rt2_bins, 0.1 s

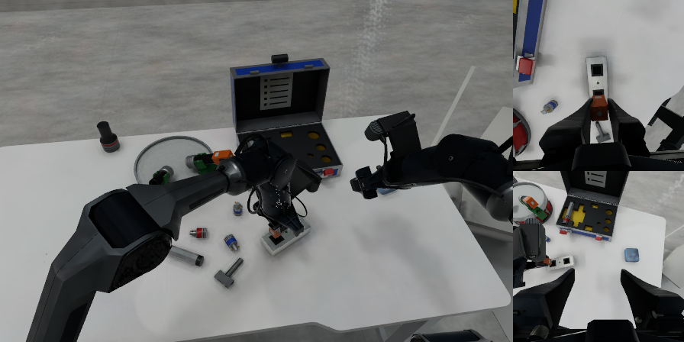R 302 -269 203, 54 18 -82, 30 -95 -1, 76. L 291 -86 79, 5 -13 -99, -86 -50 2, 24. Camera -107 13 723, 65 -8 -76, -10 -99 2

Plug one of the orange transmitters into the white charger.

0 128 128 128 128 128 128 57 128 128 127 128 128 128 255
